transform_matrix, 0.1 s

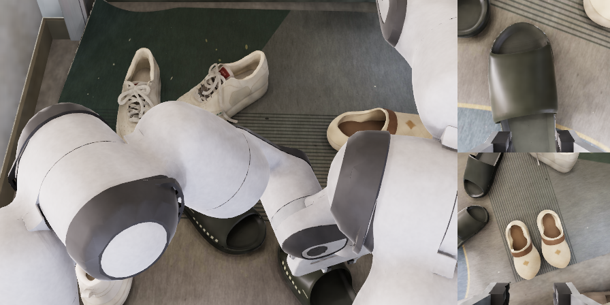R 555 -383 409, -1 0 -100, 94 -34 -1, 36. L 263 -236 142, -2 -3 -100, 31 -95 2, 36. Camera -170 -31 1133, 57 0 -82, 0 -100 0
right matrix: 0.339 0.941 -0.007 0.555 0.941 -0.339 0.002 -0.383 0.000 -0.008 -1.000 0.409; gripper: 0.036
left matrix: 0.950 0.312 -0.020 0.263 0.311 -0.950 -0.028 -0.236 -0.028 0.020 -0.999 0.142; gripper: 0.036

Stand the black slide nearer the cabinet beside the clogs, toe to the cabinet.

right matrix: 0.338 0.941 -0.006 0.555 0.941 -0.338 0.004 -0.383 0.002 -0.007 -1.000 0.410; gripper: 0.038
left matrix: 0.942 0.336 -0.012 0.261 0.335 -0.942 -0.029 -0.256 -0.021 0.023 -1.000 0.141; gripper: 0.038
